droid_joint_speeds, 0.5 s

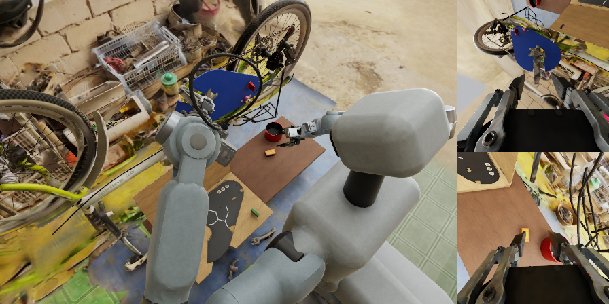R joints -79 19 14 107 17 -12 -19, 437 -302 269, 59 37 -72, 78 -47 41, 47. L joints -107 -23 92 -116 -20 -23 62, 418 137 846, 63 -49 -60, 1 78 -62, 54. Camera -18 423 1436, 41 -36 -84, -67 -74 0

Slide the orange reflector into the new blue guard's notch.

[0.62, 0.25, -0.30, -0.39, -0.02, -0.32, -0.72, 0.53, 0.00, 0.00, 0.00, 0.00, 0.00, 0.00, 0.00, 0.46]
